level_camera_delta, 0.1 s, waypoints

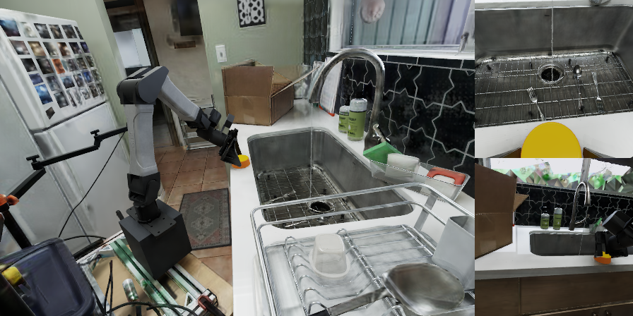R -47 418 848, 82 57 -7, -7 -2 -100, 74. Camera 687, -6 43 90, 99 13 0

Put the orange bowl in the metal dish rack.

R502498502501500499500
